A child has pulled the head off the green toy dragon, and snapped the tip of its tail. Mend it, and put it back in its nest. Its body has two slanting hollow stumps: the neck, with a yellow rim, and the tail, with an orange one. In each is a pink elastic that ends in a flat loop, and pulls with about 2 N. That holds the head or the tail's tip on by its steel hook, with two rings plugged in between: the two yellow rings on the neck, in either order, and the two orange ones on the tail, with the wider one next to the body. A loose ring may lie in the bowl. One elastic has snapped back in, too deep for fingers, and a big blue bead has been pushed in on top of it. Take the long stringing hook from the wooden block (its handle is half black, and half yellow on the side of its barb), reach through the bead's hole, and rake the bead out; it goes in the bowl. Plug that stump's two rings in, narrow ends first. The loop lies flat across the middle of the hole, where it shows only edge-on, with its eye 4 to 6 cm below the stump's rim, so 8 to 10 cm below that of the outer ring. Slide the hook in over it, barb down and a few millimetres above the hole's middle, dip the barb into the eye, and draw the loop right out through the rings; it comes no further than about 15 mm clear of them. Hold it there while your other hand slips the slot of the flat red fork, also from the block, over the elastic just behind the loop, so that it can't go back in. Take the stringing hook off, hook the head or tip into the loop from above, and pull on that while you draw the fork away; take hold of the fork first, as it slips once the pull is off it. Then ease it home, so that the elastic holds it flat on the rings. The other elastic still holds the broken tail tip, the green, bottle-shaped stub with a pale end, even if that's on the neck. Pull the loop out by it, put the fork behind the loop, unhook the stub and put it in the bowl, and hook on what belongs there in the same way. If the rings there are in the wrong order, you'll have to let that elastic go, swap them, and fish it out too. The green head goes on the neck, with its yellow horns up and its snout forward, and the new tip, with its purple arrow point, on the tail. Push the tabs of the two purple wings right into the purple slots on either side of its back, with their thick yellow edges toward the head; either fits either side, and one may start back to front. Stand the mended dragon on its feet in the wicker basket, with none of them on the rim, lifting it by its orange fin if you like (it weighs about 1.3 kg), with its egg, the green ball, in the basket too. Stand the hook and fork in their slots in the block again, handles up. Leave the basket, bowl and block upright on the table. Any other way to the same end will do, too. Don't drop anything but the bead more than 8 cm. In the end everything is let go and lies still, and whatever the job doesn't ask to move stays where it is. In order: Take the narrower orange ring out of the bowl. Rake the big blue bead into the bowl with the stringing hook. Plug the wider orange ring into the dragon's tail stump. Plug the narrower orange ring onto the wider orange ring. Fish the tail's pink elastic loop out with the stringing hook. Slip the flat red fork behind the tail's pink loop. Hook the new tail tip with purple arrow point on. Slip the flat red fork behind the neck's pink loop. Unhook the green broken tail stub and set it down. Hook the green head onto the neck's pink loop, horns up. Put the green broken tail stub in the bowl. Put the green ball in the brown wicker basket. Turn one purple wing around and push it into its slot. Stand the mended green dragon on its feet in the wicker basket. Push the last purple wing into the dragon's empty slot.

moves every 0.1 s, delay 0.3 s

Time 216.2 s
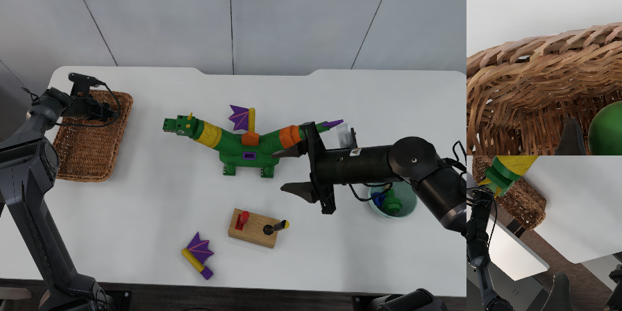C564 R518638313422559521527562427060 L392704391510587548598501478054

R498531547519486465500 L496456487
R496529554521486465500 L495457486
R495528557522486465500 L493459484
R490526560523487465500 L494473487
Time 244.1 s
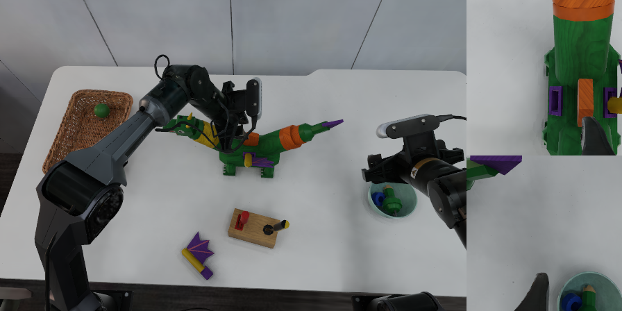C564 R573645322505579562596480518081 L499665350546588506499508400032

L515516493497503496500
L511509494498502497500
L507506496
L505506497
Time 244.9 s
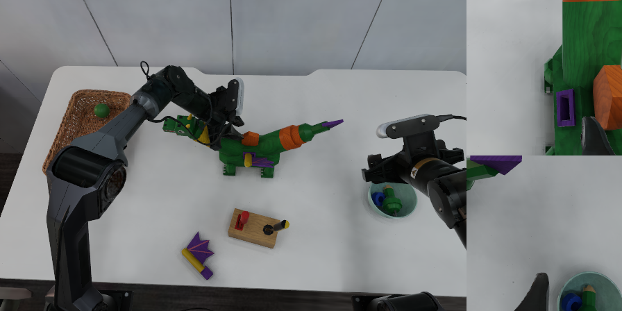C564 R573645322505579562596480518081 L498674353561579496495500400032

L502502498
hold
hold
hold
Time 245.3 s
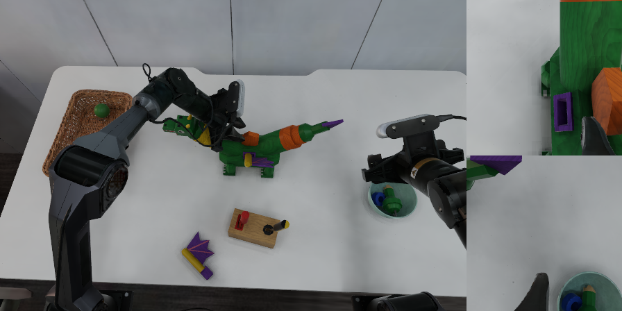C564 R573645322505579562596480518081 L499676353562578495495498400032

hold
L508509500
L516518499
L517520499
L515518499
L508509501
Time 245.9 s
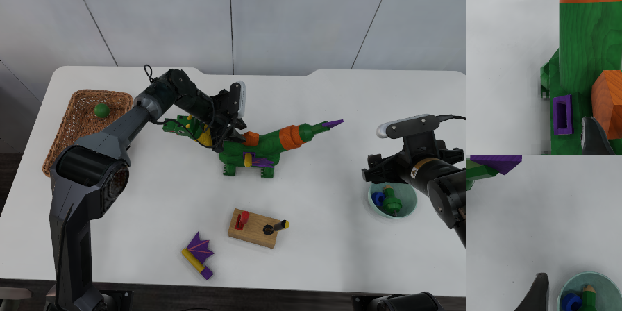C564 R573645322505579562596480518081 L501677353562578495495498400032

L503503502
L500499502
L500498502
L500498502
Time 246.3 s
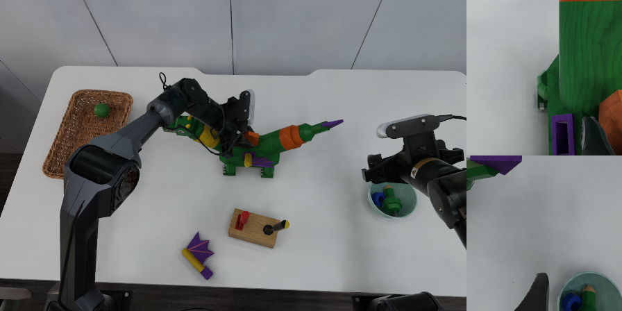C564 R573645322505579562596480518081 L505683352562578495494498400032

L500498502
L500498501
L500498502
L500498502
L500499501
hold
L500500501501500501468
L500500500500500501468
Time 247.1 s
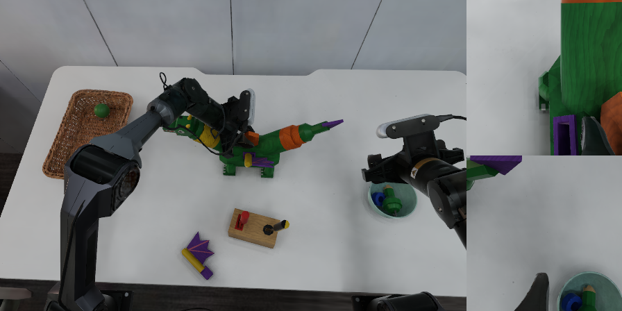C564 R573645322505579562596480518081 L505683352562578495494498400032

L500500500500500500483
L500500500500500500489
L499500500500500501489
L500500500500500501489
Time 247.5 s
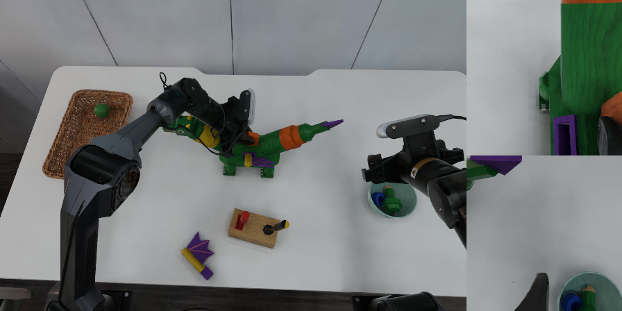C564 R573645322505579562596480518081 L505683352562578495494498400012

L499488500500497500490
L499476500501494500490
L499466500500491500490
L499456501500489500490
L498446502501488498490
L499437503502488497490
L502440505504491495490
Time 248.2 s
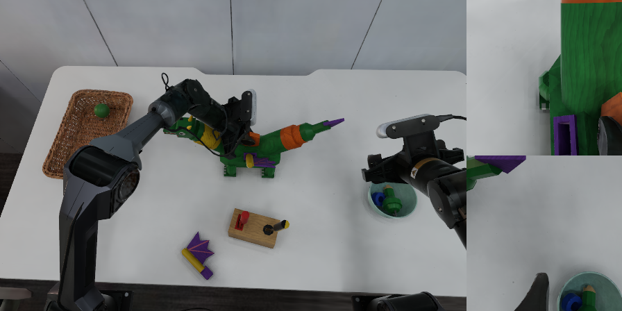C564 R573645322505579562596480518081 L506682352560580497498497400012

L506443506506495493490
L509445506508498491490
L510447506508498491490
L510447506508499491490
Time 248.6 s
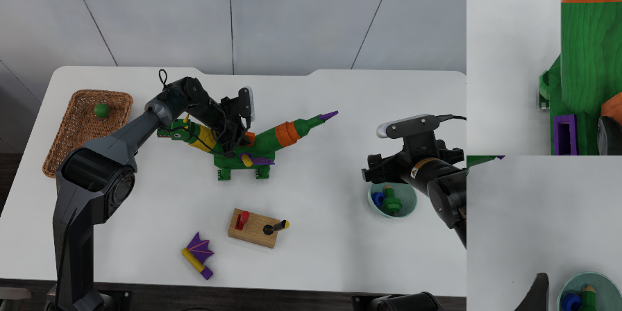C564 R573645322505579562596480518081 L502680351554584498509492401012

L510447506508499491490
L510451506508499492490
L508461506507498493490
L506476504504499495490
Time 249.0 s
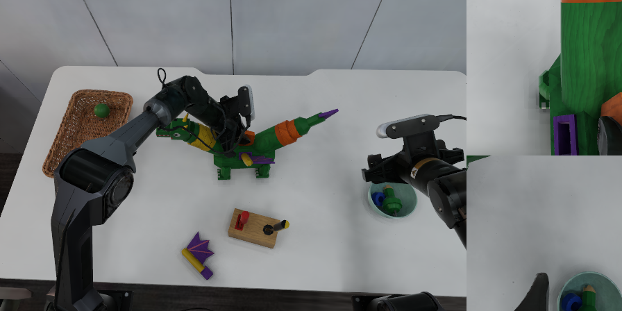C564 R573645322505579562596480518081 L502678351555584499509493401012

L503492502
L501502502
L499505501
L486498502500496501490
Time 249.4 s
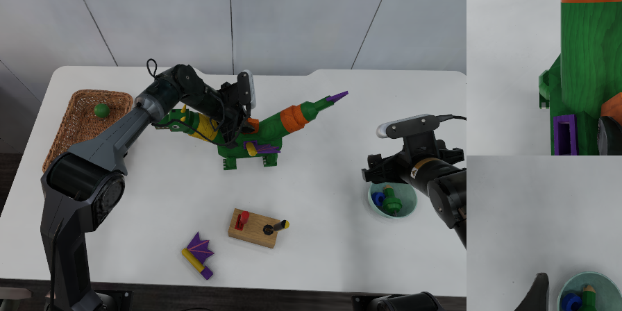C564 R573645322505579562596480518081 L505666352561579504510498400012

L473491504500493501490
L469487505500492501490
L462481509501490500490
L458478510502488500490
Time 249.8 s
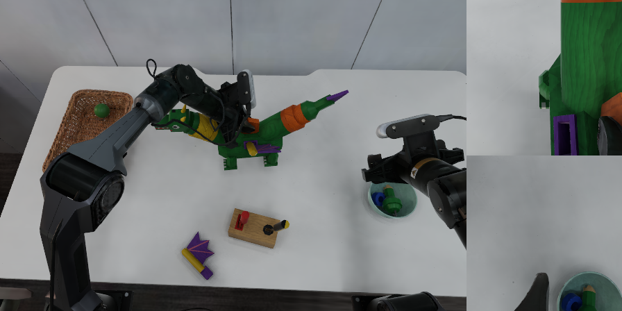C564 R573645322505579562596480518081 L504666351561579504510497401012

L463482507501490501490
L462486507501489501490
L459490507500488501490
L464493505500489501490
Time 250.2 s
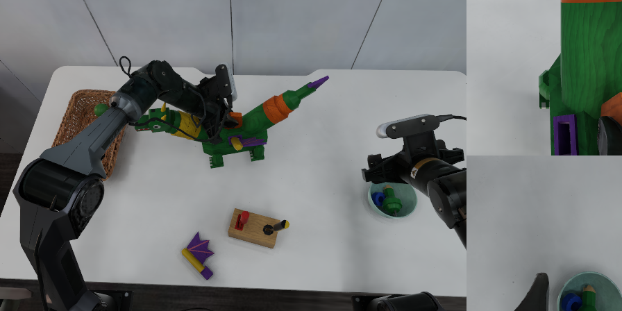C564 R573645322505579562596480518081 L493660353560579511521497402012

L461496507500488501490
L457497509501487501490
L461498509501488501490
L459498510501487500490
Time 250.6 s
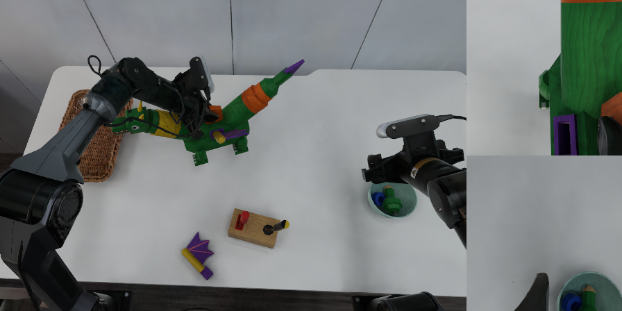C564 R573645322505579562596480518081 L482656354558579517532497405012

L456498510502486500490
L461498509502487500490
L460497509501487500490
L457497510501486500490
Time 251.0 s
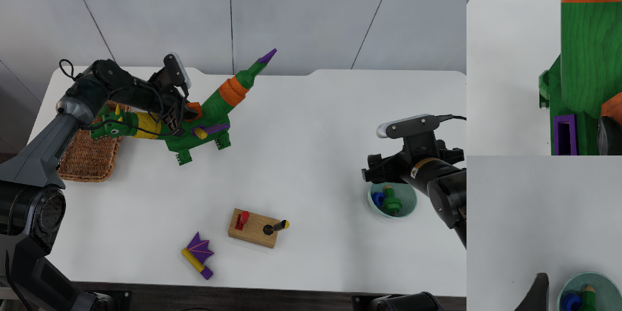C564 R573645322505579562596480518081 L468655356555580525545497411012

L463497508501488500490
L460498508501486500490
L457499509501485500490
L461500508501486500490
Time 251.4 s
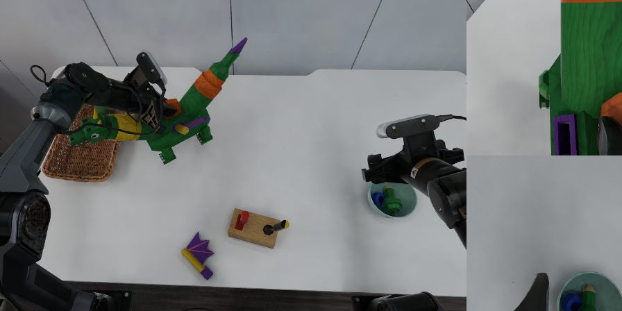C564 R573645322505579562596480518081 L457654357552580531554497416012

L459500509501484501490
L455500509501483501490
L460500509501484501490
L457502508501483501490
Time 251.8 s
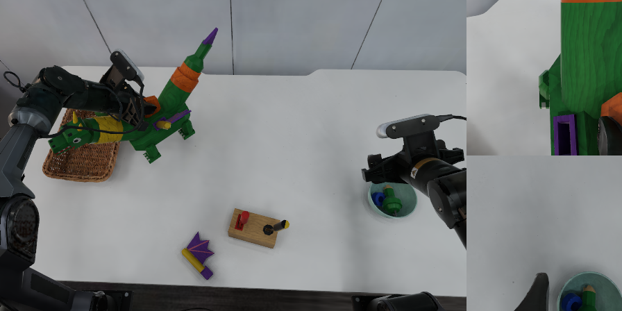C564 R573645322505578562596480518081 L445653359547580538566497425012

L453503509501481501490
L458503508501483502490
L455503508501482502490
L452502509501480503490
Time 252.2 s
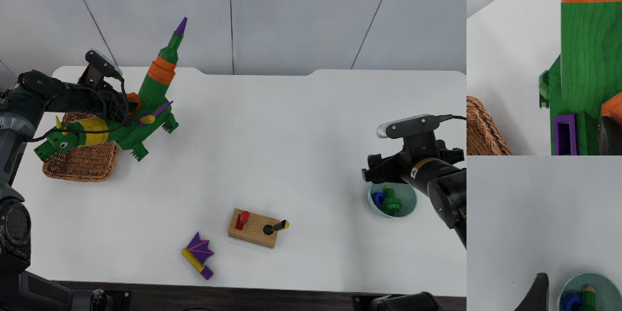C564 R573645322505578562596480518081 L434653360541579545577497437012

L458502508501483502490
L456502508502482502490
L451502508502481503490
L457502508502483503490
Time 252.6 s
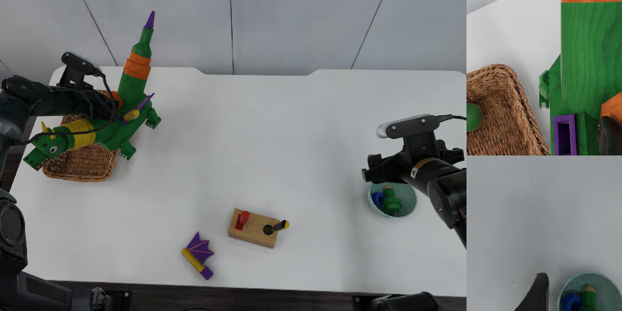C564 R573645322505578562596480518081 L421653362531580552589496454012

L454501508502482504490
L454501508502482504490
L455502509501482503490
L466501508502487503490
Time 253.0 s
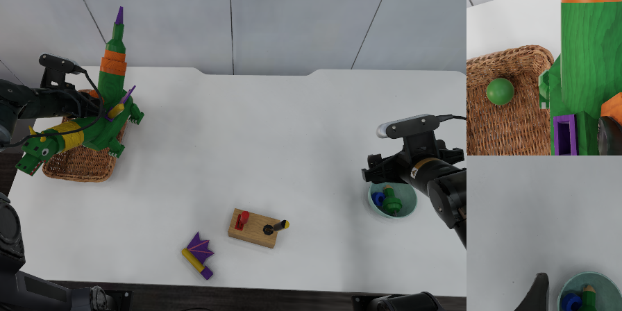C564 R573645322505578562596480518081 L412654363523580556595495468012

L468501508502489504490
L469499509502490505490
L470499509502490505490
L471499509503491505490
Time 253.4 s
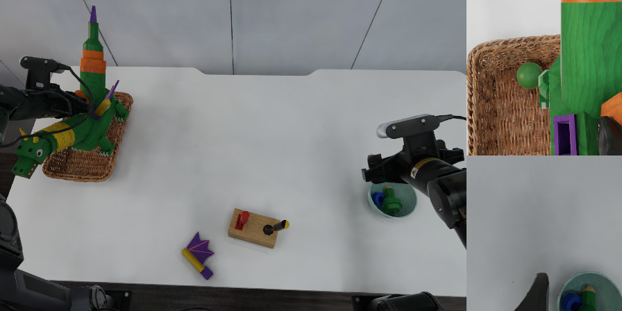C564 R573645322505578562596480518081 L403655364515580558598494482012

L472498508503492505490
L472497509503492505490
L473497509503492506490
L474497509504493506490
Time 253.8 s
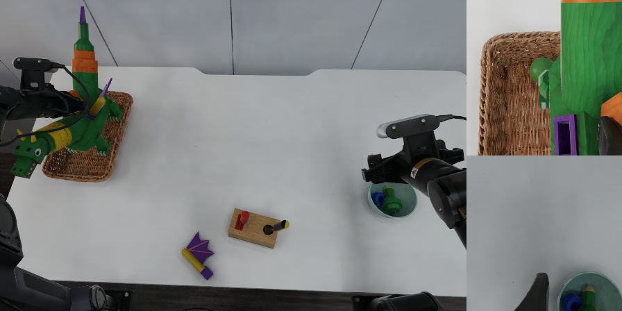C564 R573645322505578562596480518081 L399655364511581558599494489012

L474497508504493506490
L477496508504495506490
L480496507503495505490
L482496507503496506490
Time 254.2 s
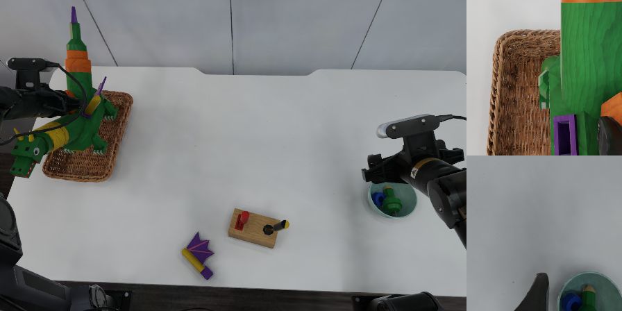C564 R573645322505578562596480518081 L396655365508581558600494494012

L483496507503497506490
L483496507503497506490
L483496507503497506490
L485496507503498505490
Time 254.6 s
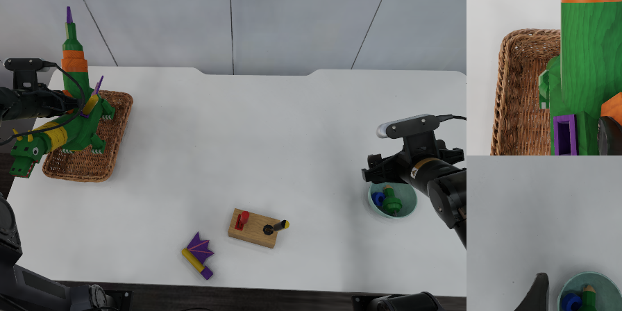C564 R573645322505578562596480518081 L395656365507581558600494496012

L489497505503498504490
L494498503502499502490
L499499501
hold
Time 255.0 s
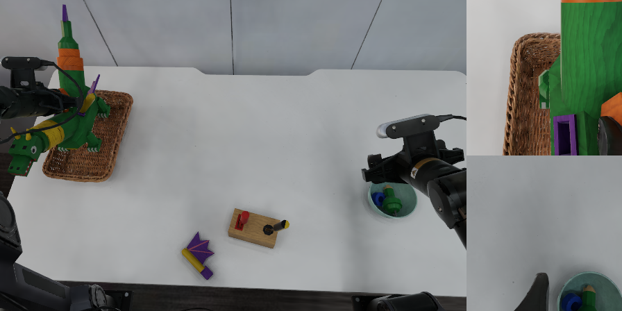C564 R573645322505578562596480518081 L391655366503580560600497498012

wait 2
L501514500
L500527500
L500537501
L500542501
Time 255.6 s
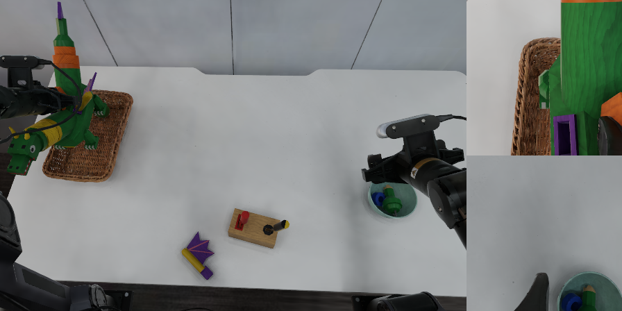C564 R573645322505578562596480518081 L390655367501579561600499499012

L500541500
L500537500
L501529500
L501523499
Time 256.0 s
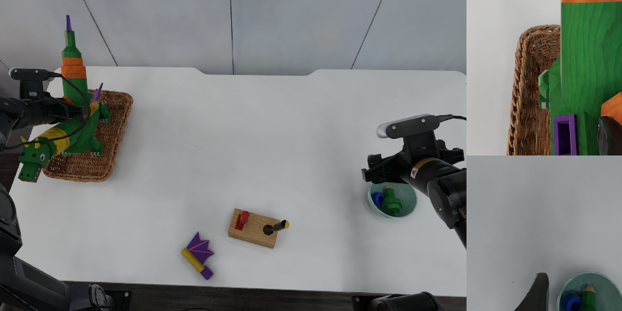C564 R573645322505578562596480518081 L390666367502580561600499498012

L502518497
L504516495
L506517493
L507519492497501498490
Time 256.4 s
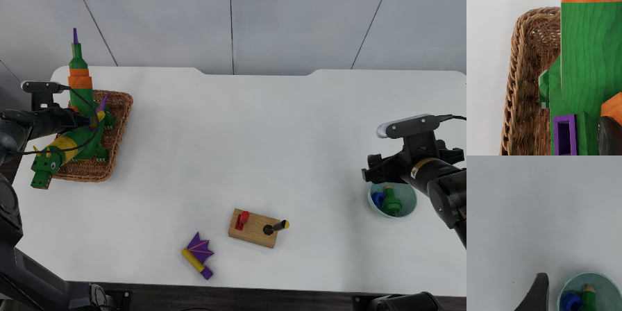C564 R573645322505578562596480518081 L389675367501579562600500499012

L507517492497501498490
L506517492496501498490
L507517492496502498490
L508517492495502498490
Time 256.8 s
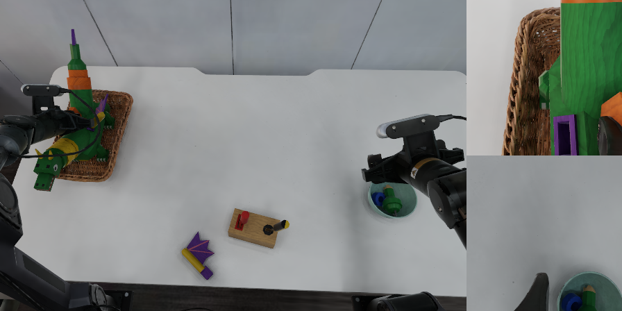C564 R573645322505578562596480518081 L389676367499577564600501500012

L508517492495502498490
L508517492495502498490
L508515493496503498490
L507515493496503498490
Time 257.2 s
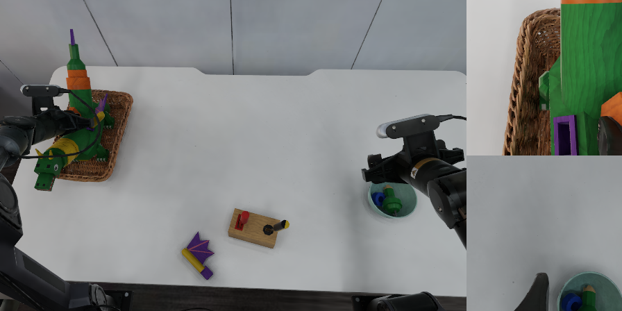C564 R573645322505578562596480518081 L388676367499577564600500502012

L507514493496503499490
L506513493496502498490
L506513494496502498490
L506512494496502498490
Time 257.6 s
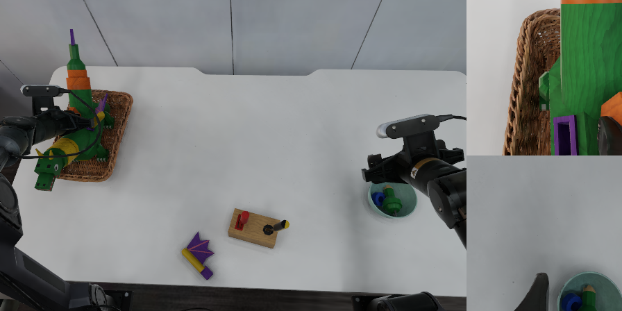C564 R573645322505578562596480518081 L389677367499576564600501501012

L506511494497502498490
L505511494497502498490
L505510495497502499490
L505509495497501499490
L504509495497501499490
L504508496497501499524
L504509496497501499524
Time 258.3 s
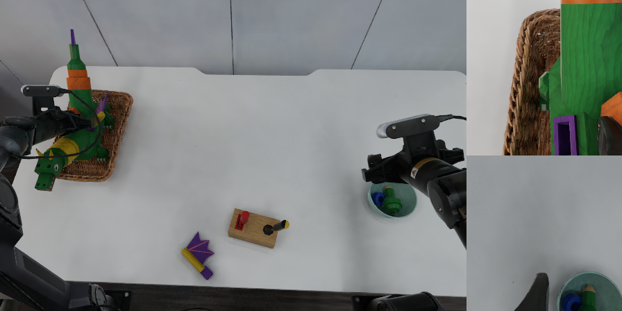C564 R573645322505578562596480518081 L389677367499576565600501501012

L504508496498501498517
hold
hold
L499499502
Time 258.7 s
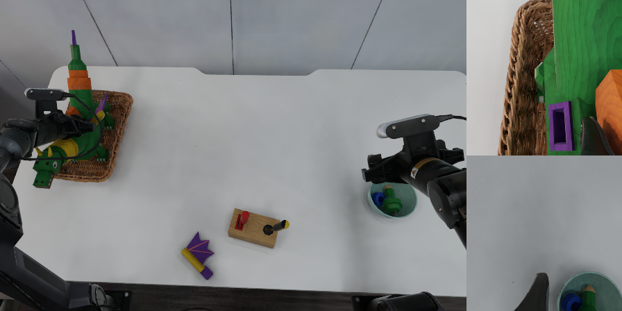C564 R573645322505578562596480518081 L389679365499578562600502499034

L498499501
L498499501
L499499501
L499499501
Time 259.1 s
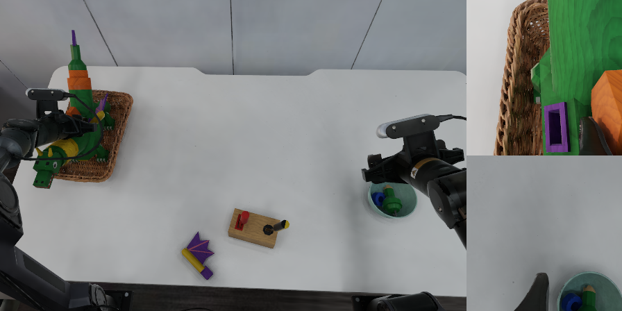C564 R573645322505578562596480518081 L390679365500578562600501498034

L498499501
L498499501
L498499501
L498499501
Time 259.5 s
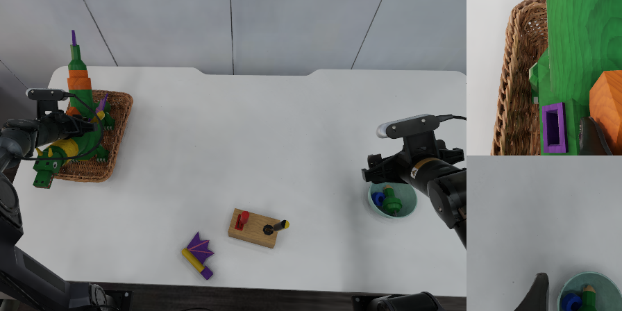C564 R573645322505578562596480518081 L390679366501578562600500499034

L498499501
hold
R474511506495494502500 L497487499499500501500
R447521512490488504500 L496475498498500501500
R428525512488485506500 L494466496497500501500
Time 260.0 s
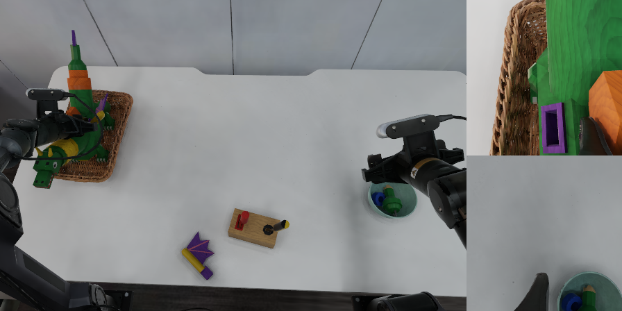C564 R573645322505578562596480518081 L391679366502578562600499499034

R422526509487484505500 L495460495497501501500
R420521503488485505500 L497470496
R419517500490486505500 L498482498
R419515494490488505500 L499490499
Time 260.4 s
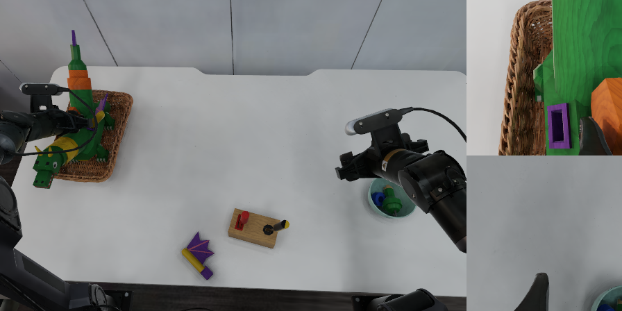C564 R554650326492584553593487535081 L389672365503581559600498498034

R420515489491488504500 L499492499
R421516483491489504500 L499492500
R423517478491489503500 L499492500
R426521472490490501500 L499493500
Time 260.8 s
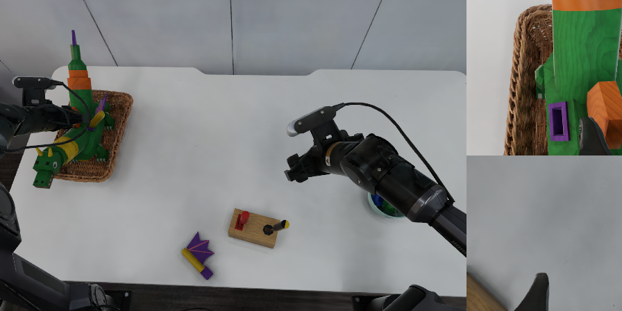C564 R530654326480588544587495549081 L389670364503582558600498498034

R428524467490491500500 L500495501
R434530460490492498500 L500497501
R439535455489492497500
R447542451489493494500
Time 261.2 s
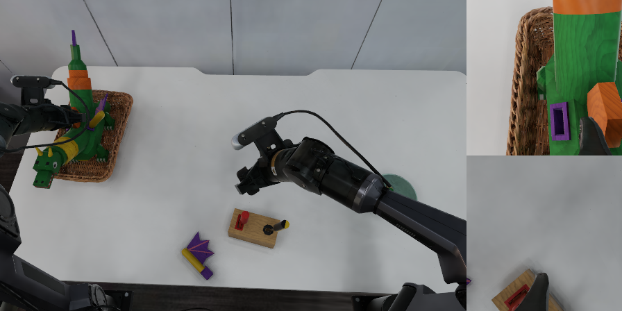C564 R504658320472590533579503561081 L389668364502581558600499498034

R454547448489493492500
R465553445489494489500
R473557443489494487500
R486561443490495485500
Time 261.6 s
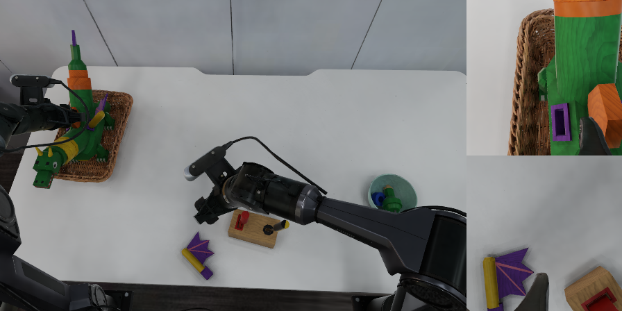C564 R483669306472594521573507568081 L389668364502581558600499498034

R494563443491496483500
R500555459494498486500
R503546474496499490500
R503528488498500495500
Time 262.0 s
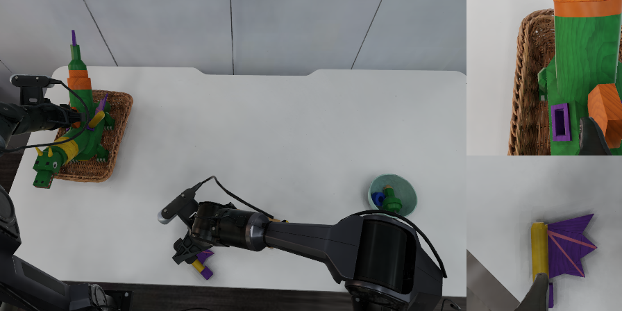C564 R474687288483598508568505573082 L389668364502581558600499498034

R502514495
R502507497
R503506498
R504506498
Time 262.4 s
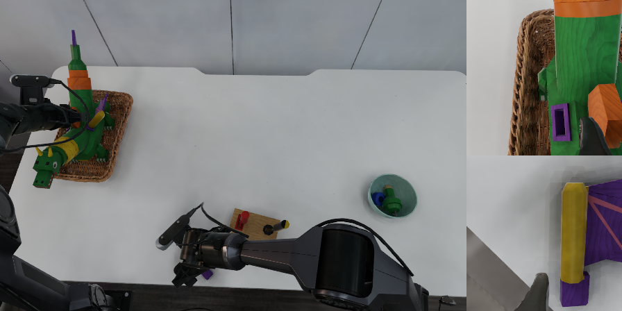C564 R473700279493600504567502574081 L389668364502581558600499498034

R504506497
R504505498
R503504498
R501502499
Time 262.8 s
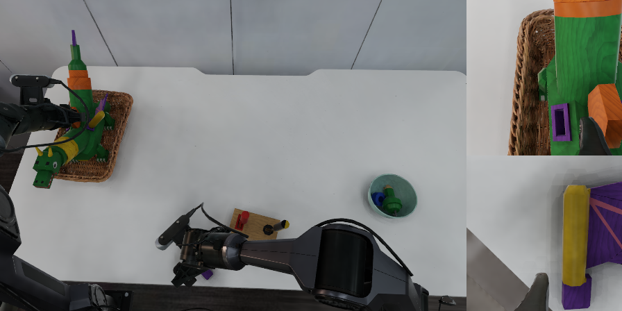C564 R473700279493600504567502574081 L389668364502581558600499498034

hold
hold
hold
hold
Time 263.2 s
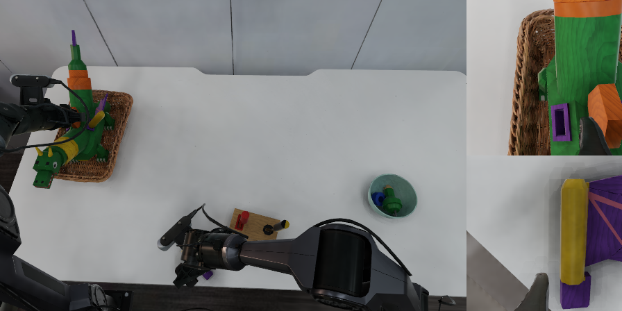C564 R474701279494600504567501574081 L389668364502581558600499498034

R499508501
R499517502
R499523503
R499524503
R500517504
R500511504
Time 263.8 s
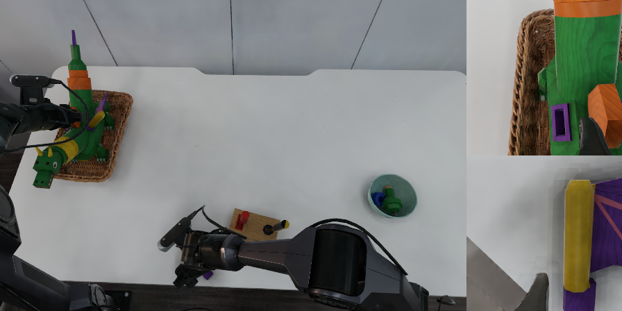C564 R474705279494600504567502574082 L389668364502581558600499498034

R500505504
R501502504
R501502504
R501502504
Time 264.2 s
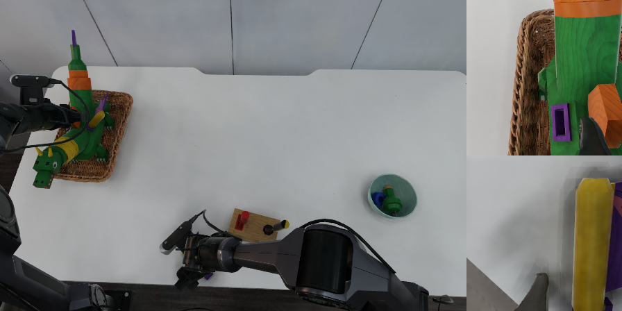C564 R474710278494600503567502574082 L389668364502581559600499498034

R501502504
R501502504
R501502504
R501502504
R501502504501500500460
R501502503500500499460
R501502501500500499460
R501502500500500499460
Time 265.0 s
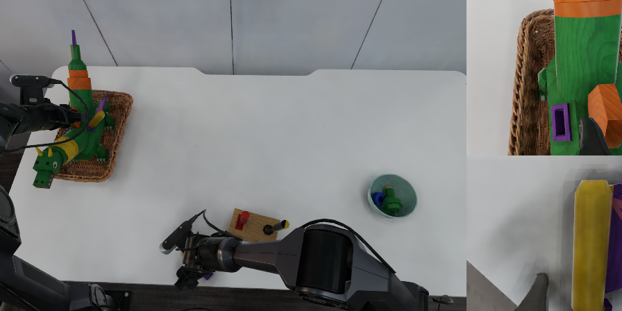C564 R474710279494600504567502574075 L389668364502581559600499498034

R500502499499500499460
R500501499499500499460
hold
hold
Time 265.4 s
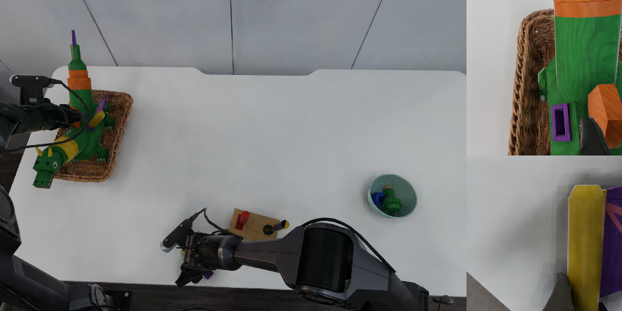C564 R474710280494600504567501574059 L389668364502581559600499498034

R501501499
hold
R502501499
R501489498 L513478503506498496500
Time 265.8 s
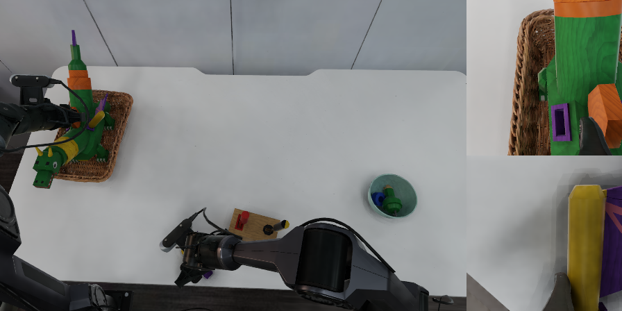C564 R473710280494600504567501574059 L389668364502581559600499498034

R501477498 L526456507512496491500
R499459517501503504490 L524462506510497492500
R495442535503505510490 L518481503505498494500
R493429553506507515490 L509499500500500496500
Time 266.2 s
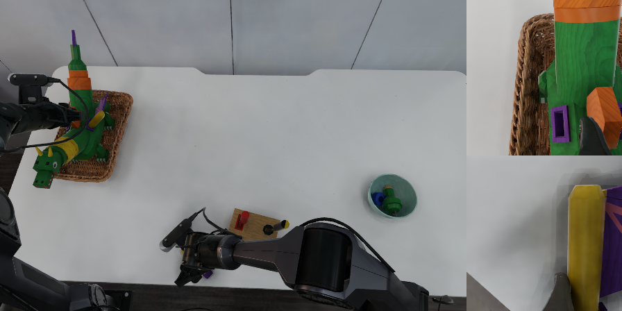C564 R474710280495600503567501574059 L389664365502579561600499499034

R496424563508508517490 L506504499
R503424563509508516490 L506504499
R509424562509508515490 L506504499
R516423559510508515490 L505504499
